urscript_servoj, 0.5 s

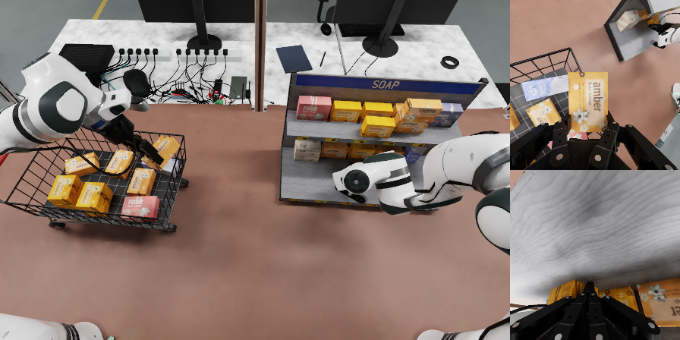R joints 21 25 -2 -124 -90 147 -47, 609 -408 63, 58 -39 -72, 55 84 -1, 0. L joints -8 -10 -6 -127 -29 117 29, 471 314 314, -5 -43 -90, -49 -77 40, 58. Camera -6 10 1011, 54 1 -84, 2 -100 0
servoj([0.3637, 0.4421, -0.0407, -2.1660, -1.5696, 2.5579, -0.8189]) # right
rq_move(255) # right
servoj([-0.1429, -0.1763, -0.1059, -2.2172, -0.5106, 2.0445, 0.5091]) # left
rq_move(89) # left

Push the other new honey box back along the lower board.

servoj([0.3692, 0.4216, -0.0395, -2.1845, -1.5660, 2.5503, -0.8100]) # right
rq_move(254) # right
rq_move(204) # left
